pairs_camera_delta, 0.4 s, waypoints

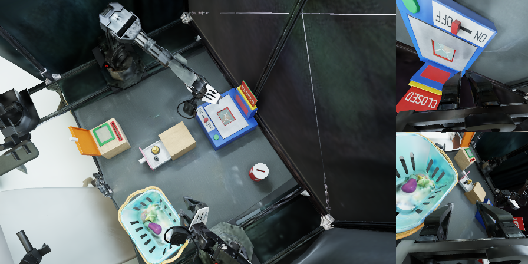R -52 264 971, -56 -47 68, 25 -88 -39, 55. L 72 -146 1163, 40 22 89, -74 -49 45, 8. Camera 1193, 0 -30 -95

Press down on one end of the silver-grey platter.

R: position x=+32 y=-40 z=+12 rotation rx=+9.2 ry=+5.2 rz=+4.9 grip=-14 | L: position x=+8 y=+1 z=+3 rotation rx=-1.3 ry=-10.7 rz=-0.8 grip=-8
